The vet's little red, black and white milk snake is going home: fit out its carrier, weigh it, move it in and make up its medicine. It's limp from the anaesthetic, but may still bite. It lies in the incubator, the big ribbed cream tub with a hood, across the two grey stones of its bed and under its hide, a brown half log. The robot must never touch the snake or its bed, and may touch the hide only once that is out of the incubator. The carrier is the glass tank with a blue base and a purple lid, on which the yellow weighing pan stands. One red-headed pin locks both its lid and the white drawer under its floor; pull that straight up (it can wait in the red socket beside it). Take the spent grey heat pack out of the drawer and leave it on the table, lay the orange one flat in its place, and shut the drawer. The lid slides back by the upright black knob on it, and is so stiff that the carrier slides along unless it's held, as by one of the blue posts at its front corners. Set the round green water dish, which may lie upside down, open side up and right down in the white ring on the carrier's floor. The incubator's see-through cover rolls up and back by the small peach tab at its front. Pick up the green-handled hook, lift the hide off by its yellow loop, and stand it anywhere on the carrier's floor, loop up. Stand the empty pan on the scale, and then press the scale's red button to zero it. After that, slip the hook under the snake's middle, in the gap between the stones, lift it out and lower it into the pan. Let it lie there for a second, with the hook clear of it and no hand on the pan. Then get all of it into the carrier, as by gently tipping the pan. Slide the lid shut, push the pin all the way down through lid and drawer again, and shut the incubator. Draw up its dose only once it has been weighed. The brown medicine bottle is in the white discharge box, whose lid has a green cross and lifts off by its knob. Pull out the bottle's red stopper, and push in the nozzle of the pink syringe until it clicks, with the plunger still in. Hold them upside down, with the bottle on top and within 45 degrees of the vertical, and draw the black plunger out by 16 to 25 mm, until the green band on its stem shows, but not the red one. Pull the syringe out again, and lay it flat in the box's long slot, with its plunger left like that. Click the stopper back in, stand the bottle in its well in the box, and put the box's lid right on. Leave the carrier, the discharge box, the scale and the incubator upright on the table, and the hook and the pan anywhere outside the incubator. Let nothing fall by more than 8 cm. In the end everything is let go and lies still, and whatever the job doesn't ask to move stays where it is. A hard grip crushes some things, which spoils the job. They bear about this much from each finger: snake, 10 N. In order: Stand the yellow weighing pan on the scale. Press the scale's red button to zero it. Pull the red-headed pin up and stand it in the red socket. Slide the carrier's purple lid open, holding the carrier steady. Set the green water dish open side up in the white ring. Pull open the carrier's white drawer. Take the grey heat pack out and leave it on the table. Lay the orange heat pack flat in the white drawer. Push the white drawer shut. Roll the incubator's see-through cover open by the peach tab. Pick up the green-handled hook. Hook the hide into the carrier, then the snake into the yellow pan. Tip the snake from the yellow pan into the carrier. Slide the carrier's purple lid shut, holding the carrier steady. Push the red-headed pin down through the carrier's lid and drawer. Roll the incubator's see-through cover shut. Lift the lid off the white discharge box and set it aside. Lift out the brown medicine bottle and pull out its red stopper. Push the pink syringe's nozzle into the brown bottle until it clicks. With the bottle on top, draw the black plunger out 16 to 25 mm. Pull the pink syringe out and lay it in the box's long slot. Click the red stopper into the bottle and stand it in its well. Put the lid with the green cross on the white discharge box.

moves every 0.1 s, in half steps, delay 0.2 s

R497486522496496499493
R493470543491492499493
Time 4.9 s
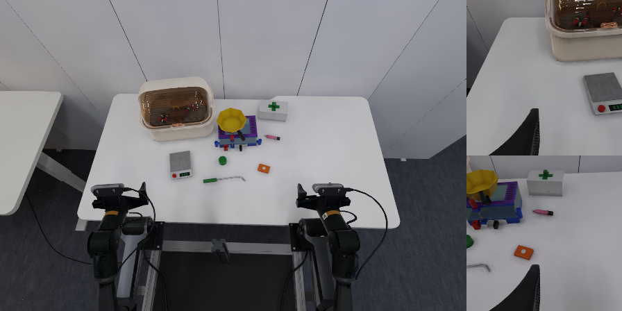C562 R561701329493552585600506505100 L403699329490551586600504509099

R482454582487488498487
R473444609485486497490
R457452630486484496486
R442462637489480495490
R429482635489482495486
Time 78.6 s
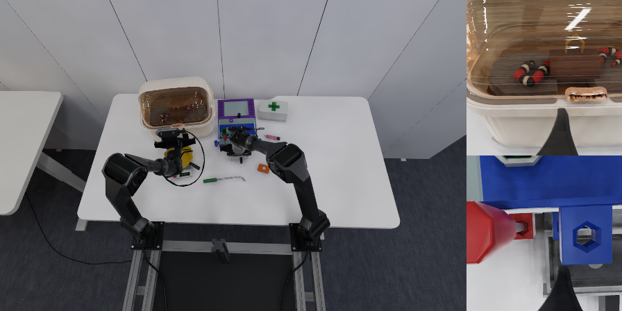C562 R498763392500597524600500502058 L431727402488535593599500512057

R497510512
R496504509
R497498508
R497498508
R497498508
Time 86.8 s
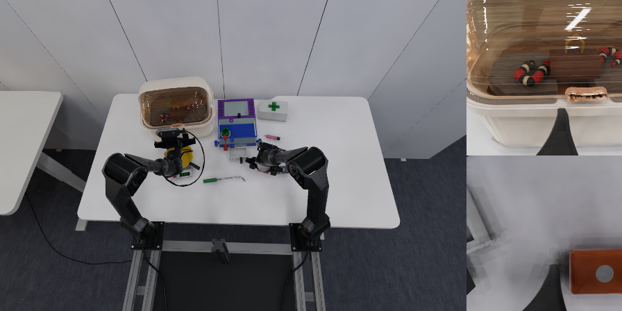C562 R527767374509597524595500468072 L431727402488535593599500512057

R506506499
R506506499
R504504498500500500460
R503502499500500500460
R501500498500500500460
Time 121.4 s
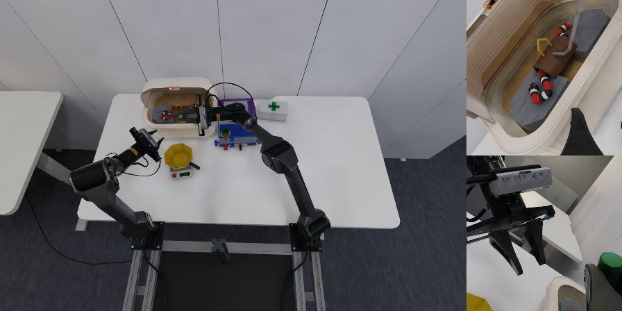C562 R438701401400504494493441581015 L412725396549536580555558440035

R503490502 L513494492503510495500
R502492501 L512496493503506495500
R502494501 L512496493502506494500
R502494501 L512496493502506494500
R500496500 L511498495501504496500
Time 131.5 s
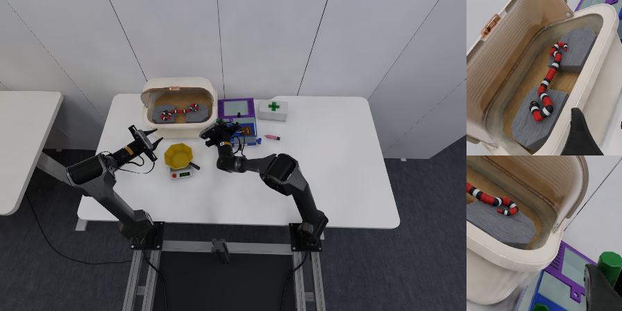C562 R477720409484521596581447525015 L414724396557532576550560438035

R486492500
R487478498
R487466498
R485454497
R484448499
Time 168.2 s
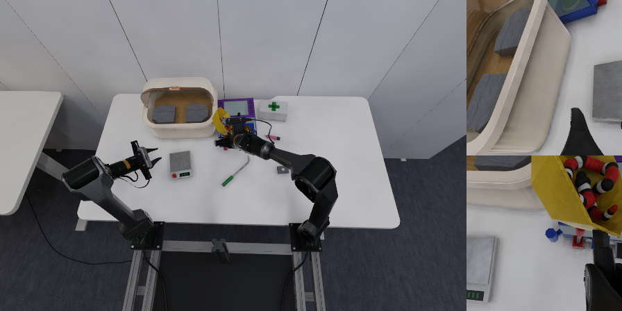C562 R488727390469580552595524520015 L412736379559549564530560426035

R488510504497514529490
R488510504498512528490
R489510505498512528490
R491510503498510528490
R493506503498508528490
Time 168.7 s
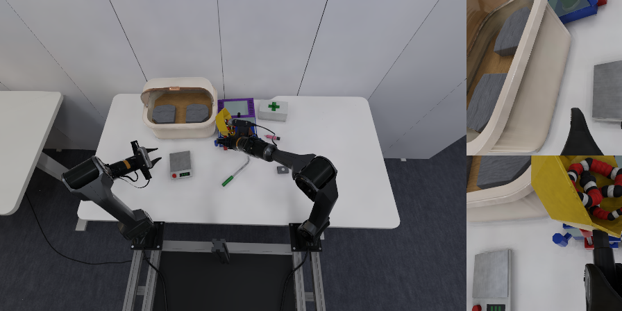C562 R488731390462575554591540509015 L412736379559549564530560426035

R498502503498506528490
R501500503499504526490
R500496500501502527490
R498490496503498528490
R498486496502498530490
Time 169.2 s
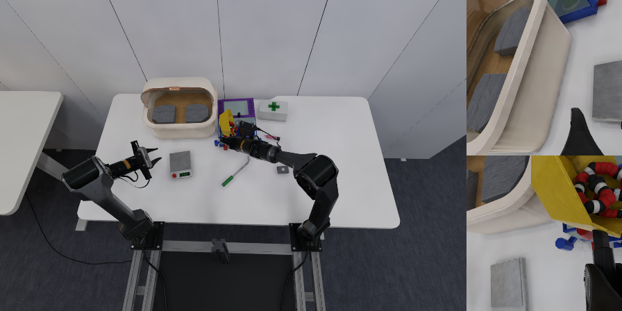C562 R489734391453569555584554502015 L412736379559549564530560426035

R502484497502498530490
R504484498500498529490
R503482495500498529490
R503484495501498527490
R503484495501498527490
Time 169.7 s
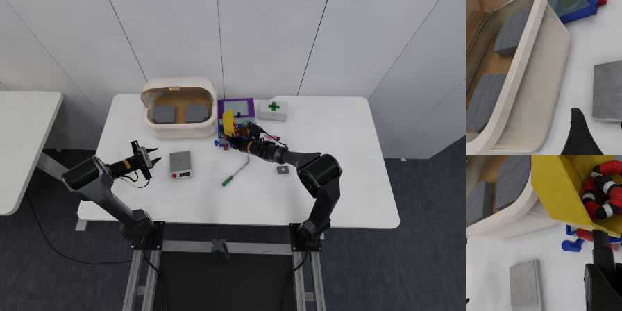C562 R491733392442560555573568502015 L412736379559549564530560426035

R501486496501498520490
R496486495501498513490
R495488497502498508490
R495490497501498506490
R494490498
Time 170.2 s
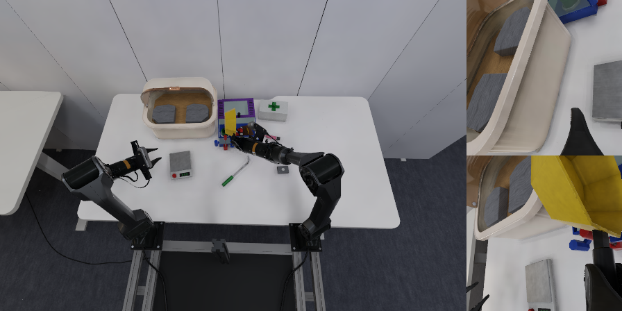C562 R492732391436554554565576502015 L412736379559549564530560426035

R494492498
R495492497
R497494498
R498496499
R500496500
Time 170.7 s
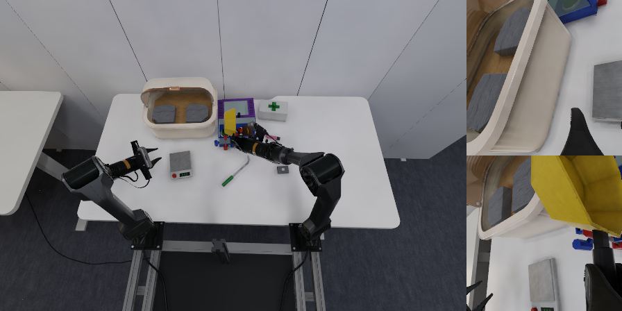C562 R492732391435553554564577502015 L412736379559549564530560426035

R500496500
R500496500
hold
hold
hold
hold
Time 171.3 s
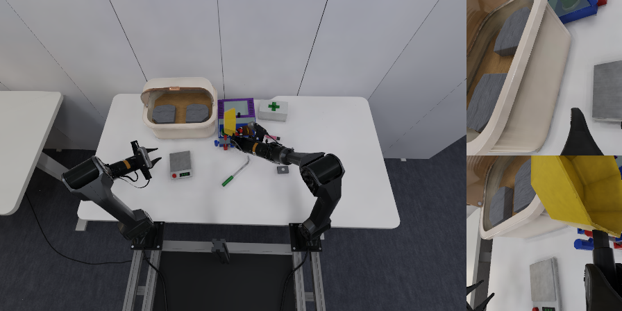C562 R492731391434553554564577503015 L412736379559549564530560426035

R500480500501500498490
R498460499501498496490
R497454498509504475490
R493454500520508456490
R489462498517496439490
R491470499506486437490
R493482493495484453490
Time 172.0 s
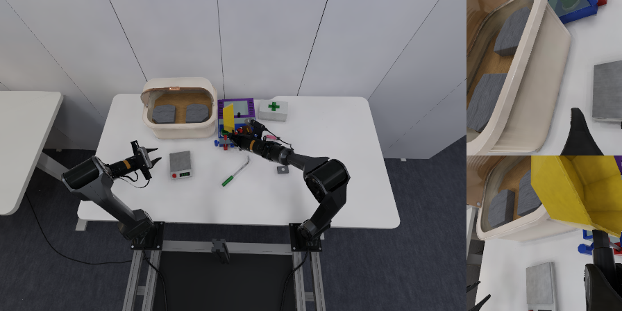C562 R491723391445559560577564508015 L412736379559549564530560426035

R490486486494478455490
R485490483496478452490
R484484480506476444490
R487482477513474437490
R492490466520472437490
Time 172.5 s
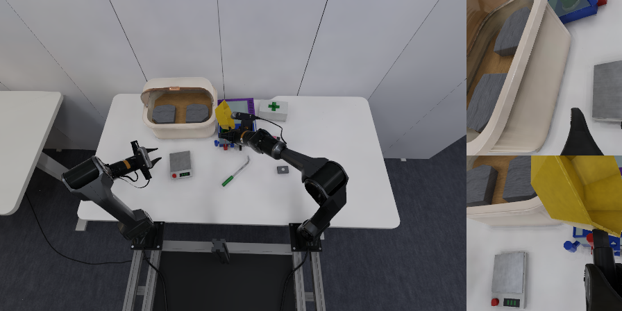C562 R488717390460574553592535521015 L412736379559549564530560426035

R493496457525470440490
R487518448529466442490
R480532443529464442490
R473552443529462442490
R467568449529462442490
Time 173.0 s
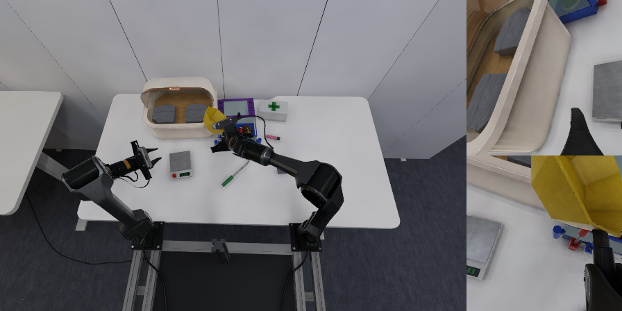C562 R485716380476577559588492547015 L412736379559549564530560426035

R450584460529462442490
R440590467530462443490
R418594479533464447490
R401592490537464452490
R390582503537470467490
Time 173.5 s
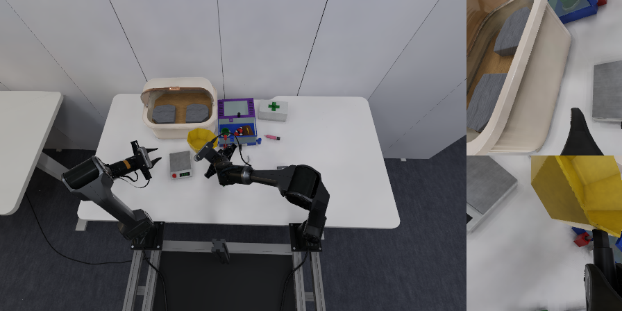C562 R475730372483573566563457564015 L412736379559549564530560426035

R389574512535476476490
R407558517530484487490
R426548518526492493490
R458540513518498498490
R479536510512502501490
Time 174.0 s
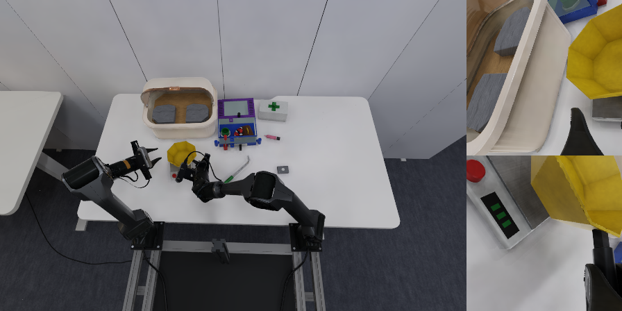C562 R452749372480562576536433565015 L412736379559549564530560426035

R496530507509504501490
R500528507507504500490
R501516506506504502490
R501506506506506502490
R504506505506506499490
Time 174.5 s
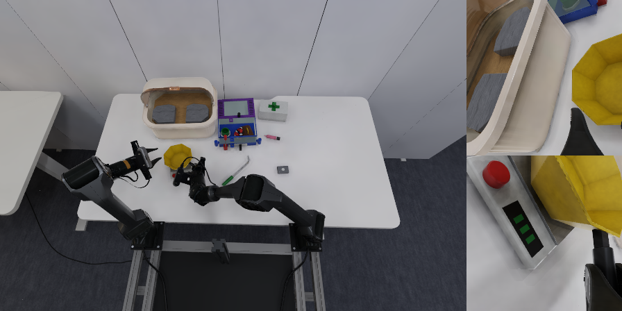C562 R449755372479560578535431563015 L412736379559549564530560426035

R504504505506504499490
R505504503506504499490
R505504503504504498490
R505504503
R505502503
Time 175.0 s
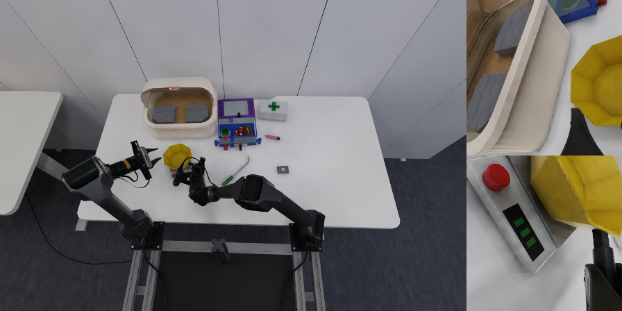C562 R449755373479559578536430562015 L412736379559549564530560426035

R504502501
hold
hold
hold
hold
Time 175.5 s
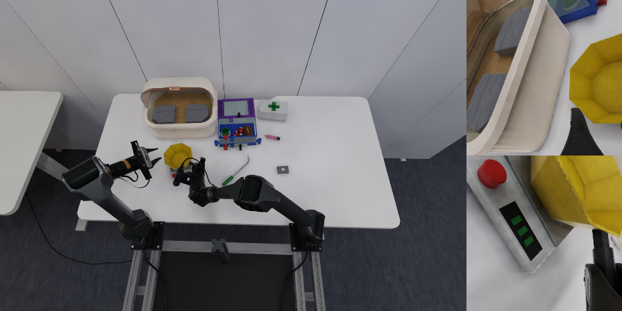C562 R449755373480558579536429561015 L412736379559549564530560426035

R500502500500500500522
R500500500500500500522
R500500500500500500517
hold
hold
hold
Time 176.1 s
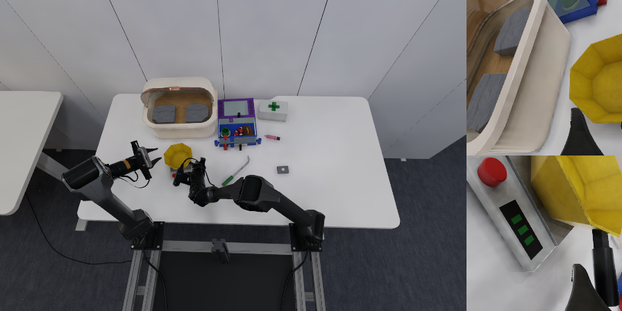C562 R449756373481558579536429561035 L412736379559549564530560426035

hold
R504484479
R510468456499500502500
R509452453495502504500
R503440459492502509500
R507436493487504513500
R515436517483506515500
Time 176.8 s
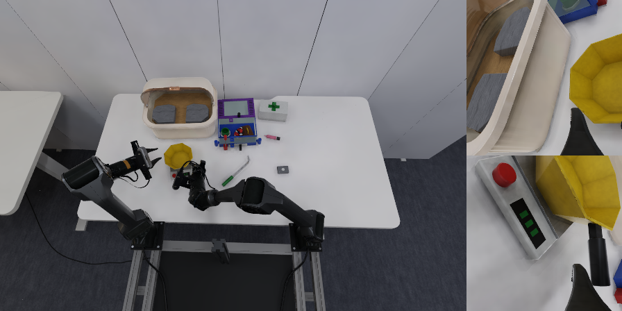C562 R450751367480559579537430561035 L412736379559549564530560426035

R538436547477506521500
R559434570473506523500
R584438590472504524500 L526502508493494496500
R596444598472502524500 L552506515486488493500
R602454599475500524500 L588512527474478488500
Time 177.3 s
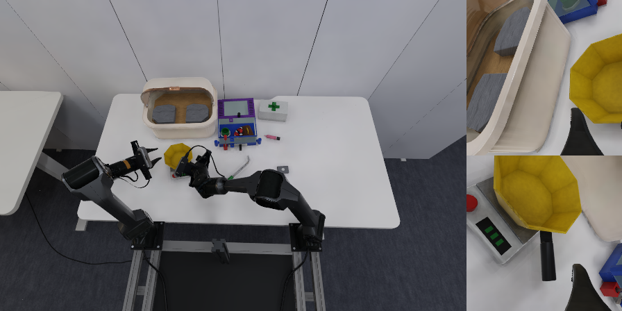C562 R457737376475566571550446568035 L412736379559549564531560426035

R602460596477500523500 L607518535466472482500
R600466598479500524500 L622522540458466480500
R601468601479500524500 L629522545455462477500
R600476605482502524500 L634520548454460479500
R597480610486504522500 L635518554455460477500
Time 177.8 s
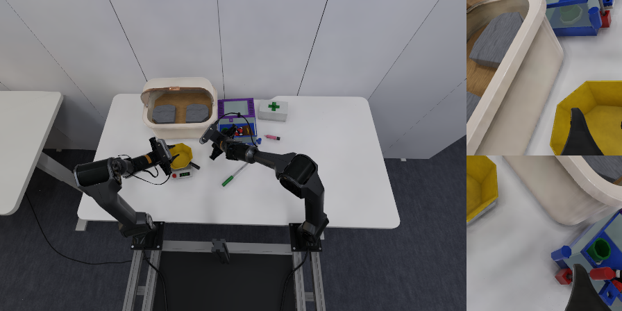C562 R478731395470574561560465572035 L433739384556556561545541421035

R591484616485502526500 L628520549457462478500
R586496620482500527500 L622520545458464480500
R567514605481498526500 L597516535467470485500
R551522589480500523500 L576512527472476488500
R531520562487502516500 L548510518481484492500
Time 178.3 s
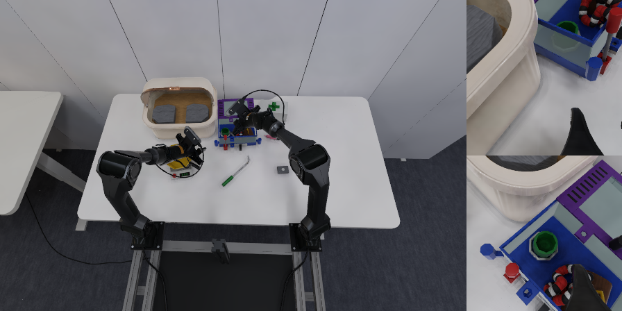C562 R498729418460577550566487574035 L459743392551566555567511426035

R514516540492500512500 L532506514488490497500
R504506522497500508500 L518504509496496499500
R503500514 L510502507
R503496509 L506500506
R503494509 L506498506
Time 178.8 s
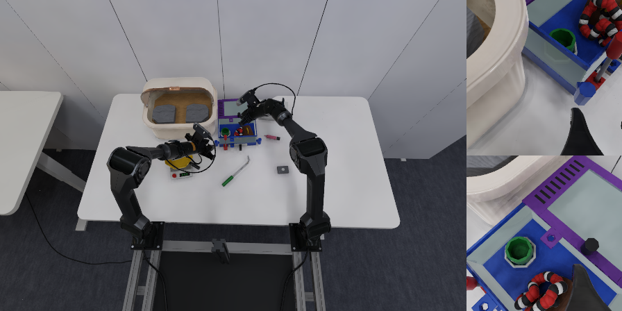C562 R503734428453577543567501574035 L467745395548570552574499433035

R505494511 L506498506
R505496511 L506498506
R504496508 L504498505
R504498505
R502498504
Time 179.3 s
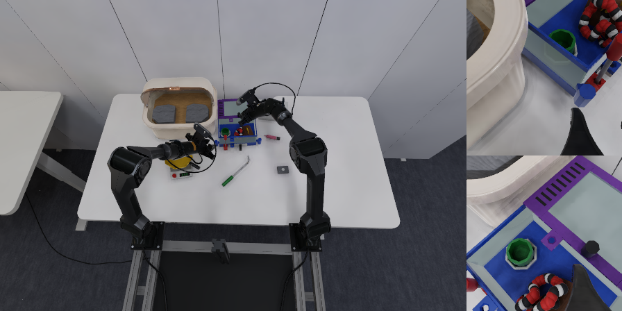C562 R503733428452577543567501574035 L468745395548570553574500433035

R502498504
R501498503
hold
hold
hold
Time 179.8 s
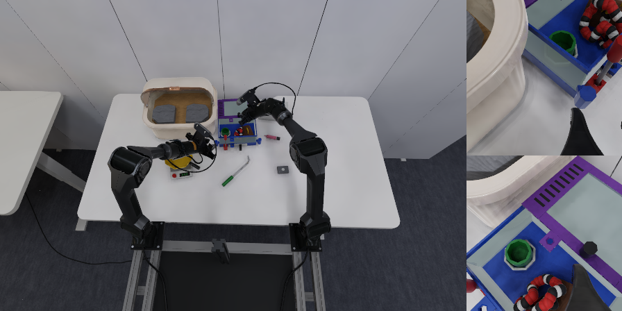C562 R503733429452576543567500574035 L468745395548570553574500433035

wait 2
R487518508 L499508504513500487500
R473534518 L497514508528498476500
R471540522 L497520508539498466500
R468538519 L493516510545496461500
R471528512 L497510515540496464500
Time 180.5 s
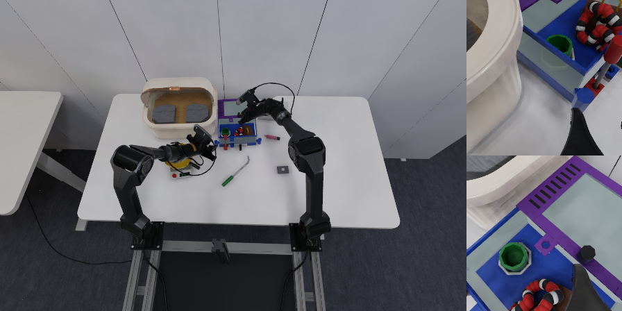C562 R502737431453576544568500573035 L469748395555560558573499432035

R475520512 L503504517537496469500
R484512506 L513502521525498481500
R489504502 L516504523515498488500
R491500499 L519500525508500496500
R491498499 L521496523505500496500
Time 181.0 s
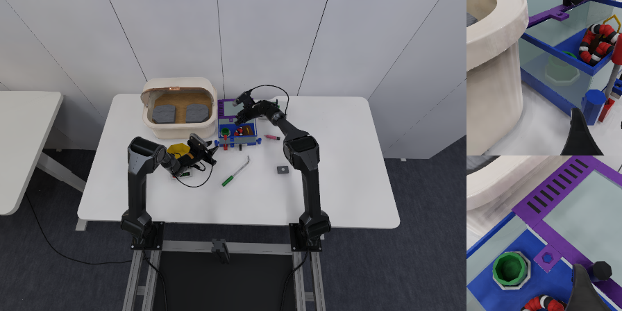C562 R499742434452576544568501573035 L470752398562538568574499433035

R491498499 L514496514
R491500499 L506500506
R494500498
R496502499
hold
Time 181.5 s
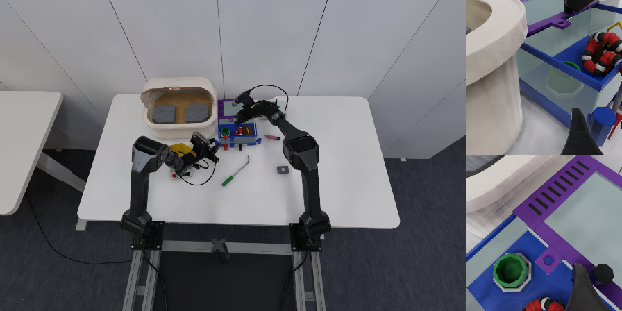C562 R498742434452576544568500573035 L473752402563535569574500433035

hold
R500500500500500500465 L500498500501500498464
R500498500500500500465 L500498500501500498464
R501500498500500500479 L500498500500500500479
R500498500500500500487 L500498500500500500485
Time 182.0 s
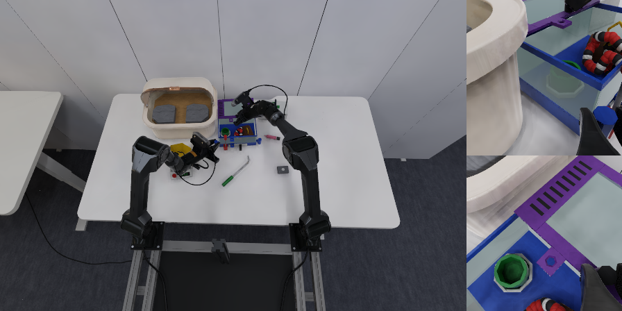C562 R498742434452576544568500574014 L473752402563535569574500433016

R500500500500500500487 L500498500501500498484
R500500500500500500487 L500498500501500498484
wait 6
R501500484
R502500468
R502500453
